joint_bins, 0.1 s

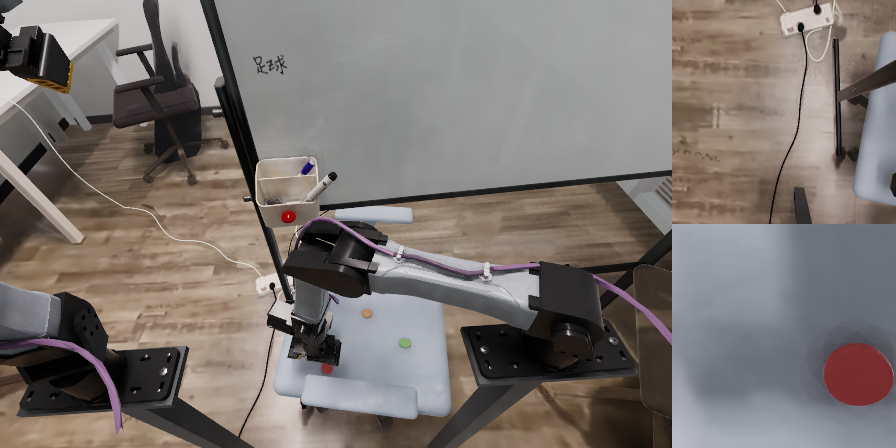R joints 66 185 103 -4 -1 78, 153 49 552, 1 6 -100, -20 -98 -6, 70. L joints 13 77 97 -83 5 11, 272 359 1235, 46 1 -89, 2 -100 0, 93. Camera -166 -35 1418, 66 1 -75, -5 -100 -6

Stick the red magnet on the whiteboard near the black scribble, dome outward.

128 128 128 127 128 128 189 128 128 128 128 128 128 255
